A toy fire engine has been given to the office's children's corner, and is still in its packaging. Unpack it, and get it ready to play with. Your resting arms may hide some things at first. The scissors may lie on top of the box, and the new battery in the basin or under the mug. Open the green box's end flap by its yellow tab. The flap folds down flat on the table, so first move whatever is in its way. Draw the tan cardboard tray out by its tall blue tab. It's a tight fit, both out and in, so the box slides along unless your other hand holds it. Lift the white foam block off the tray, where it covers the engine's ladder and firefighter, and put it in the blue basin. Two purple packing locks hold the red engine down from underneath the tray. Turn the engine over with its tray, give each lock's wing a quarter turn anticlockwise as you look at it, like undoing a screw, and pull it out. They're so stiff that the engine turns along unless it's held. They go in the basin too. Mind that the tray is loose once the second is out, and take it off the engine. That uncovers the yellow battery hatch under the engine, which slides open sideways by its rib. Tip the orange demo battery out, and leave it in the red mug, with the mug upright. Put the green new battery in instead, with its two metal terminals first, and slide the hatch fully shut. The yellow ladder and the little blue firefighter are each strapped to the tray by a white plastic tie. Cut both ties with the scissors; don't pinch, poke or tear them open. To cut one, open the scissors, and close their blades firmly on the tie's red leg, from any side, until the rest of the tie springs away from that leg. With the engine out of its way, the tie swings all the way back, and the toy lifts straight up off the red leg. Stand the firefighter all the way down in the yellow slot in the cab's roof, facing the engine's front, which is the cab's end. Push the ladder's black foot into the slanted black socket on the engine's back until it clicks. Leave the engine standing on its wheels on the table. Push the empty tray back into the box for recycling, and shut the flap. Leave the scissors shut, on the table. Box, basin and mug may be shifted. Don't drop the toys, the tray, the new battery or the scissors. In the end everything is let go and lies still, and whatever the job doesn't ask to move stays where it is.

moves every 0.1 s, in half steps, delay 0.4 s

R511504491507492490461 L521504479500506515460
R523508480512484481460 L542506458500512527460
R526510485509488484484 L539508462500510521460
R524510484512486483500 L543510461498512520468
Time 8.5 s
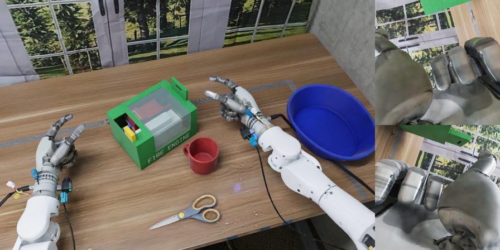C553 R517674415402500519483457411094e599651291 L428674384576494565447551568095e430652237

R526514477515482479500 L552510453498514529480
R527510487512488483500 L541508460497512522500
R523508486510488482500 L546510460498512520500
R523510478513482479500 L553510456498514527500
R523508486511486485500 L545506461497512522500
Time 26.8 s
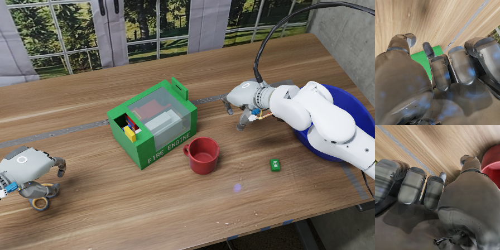C553 R535677391513598513531509405039e620632297 L420686349504597524511476596017e396607232

R467478527504490495500 L538480514499490491500e505516489
R467480526504492495500 L539480516499490489500
R456480528502488494500 L539474522500484487500
R441470534504484495500 L553468525500482485500
R467480526502490494500 L540480514500490492500
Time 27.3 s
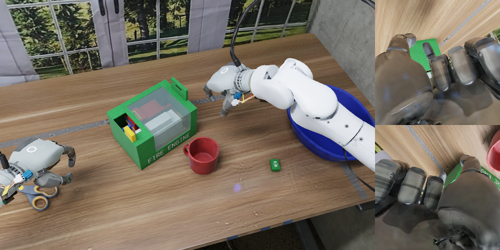C553 R523669398515597519543511410039e611630309 L429681354510597522495478597017e396608229

R465482525502490494500 L540480514499490491500
R455480530502488494500 L540474520498484487500e509528497
R441472534504486495500 L551466526500482485500e513538500
R467482526504492495500 L537474515501488490500
R465486525503492497500 L535474515501488490500
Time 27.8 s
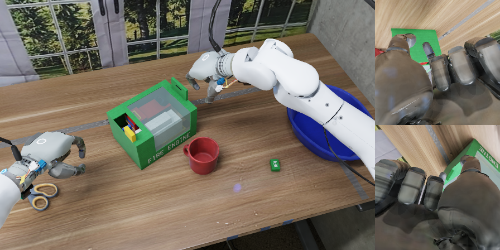C553 R513665404516596522552511415039e603628317 L435678358515596522481481596017e397610229

R453484530502490494500 L537470522500484487500
R440476534504486495500 L549466523498482485500
R465484525503492497500 L537472517501490490500e514534508
R494496513 L537464522501486490500e518540516
R505506504 L537466524500480487500
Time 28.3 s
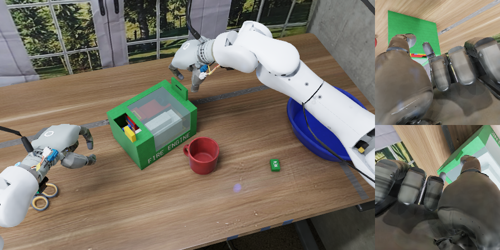C553 R501660410517595526560511421039e593624324 L442673363521595522465486593017e399616229

R504504501 L547462525500482485500
R504504501 L531470516502492492500
R504504501 L525474514502494494500
R502504501 L521478515500490494500
R502504501 L527476514502492494500
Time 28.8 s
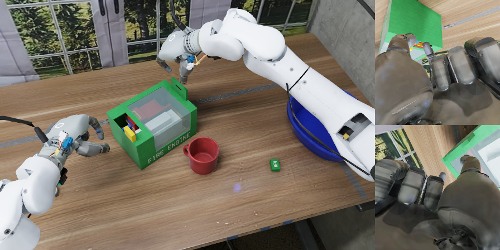C553 R495657413517594528564511424039e586620329 L450668367527593523449493586017e403624233

L524476511502494494500
L520480510501494496500
L517480512501494496500
L520480510501496496500
L520480510501496496500
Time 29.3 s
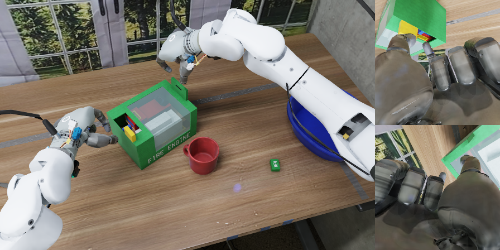C553 R495657413517594528564511424039e586620329 L454664370530592525442497581017e406629238

L516482509
L511486505
L506490502
L506490502
L506490502
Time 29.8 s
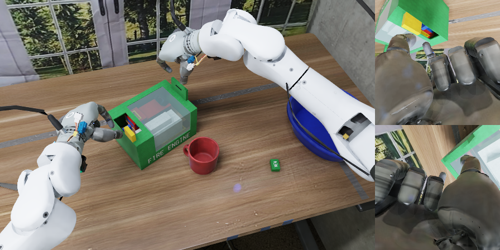C553 R495657414518594528564511424039e586620329 L457662372531592525438500578017e408632242

L504492501
L506492502
L506492502
L506492502
L506492502
L506492502
L503492503
L501494502
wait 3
R500500500500500500540
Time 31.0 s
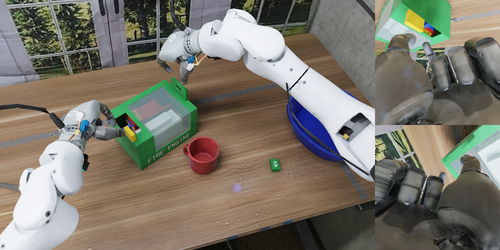C553 R495657414518594528564511424039e586620329 L458661372532591526438499578017e408632243

R500500500500500500540
R500500500500500500532
R500500500500500500514
R500500500500500500507
hold
hold
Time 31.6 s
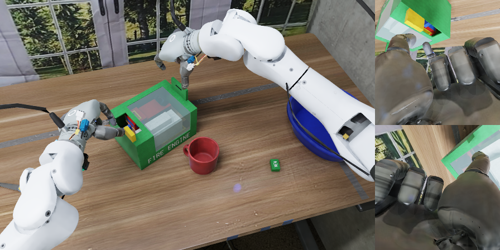C553 R495657414518594528564511424080e586620329 L458660373532591526438499578017e408632243

hold
R506526506
R509546511
R512552508
R511544505
R508536507498500501500
R508532507
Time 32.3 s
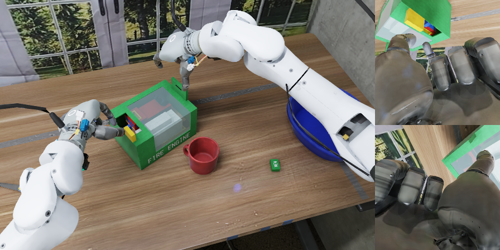C553 R495659415517594529564512424090e586620328 L458660373532591526438499578017e408632243

R507526504
R503520503
R501520502
R503518503
R504518501
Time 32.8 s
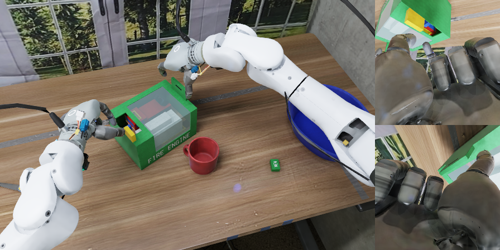C553 R498668417517595528564511424090e586622327 L458660373532591526438499578017e408632243

R504518501
R502514501
R500508500
hold
hold
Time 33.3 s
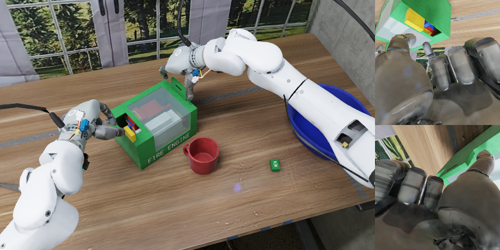C553 R498672418517595528564511424090e586623327 L458660373532591526438499578017e408632243

hold
hold
R500502500500500500460
R500502500500500500460
R500500500500500500460
R501502498500500500460
